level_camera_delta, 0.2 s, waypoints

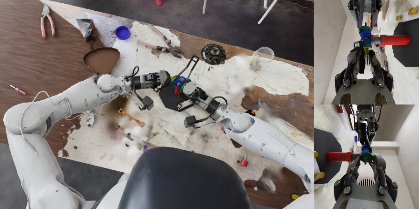R 117 716 313, -79 0 61, -1 -100 -1, 36. L 44 718 356, 99 -2 12, 2 100 2, 16. Camera 868, 0 95 32, 100 0 0

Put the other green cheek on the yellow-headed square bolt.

R500500500500500500513 L500500500500500500484
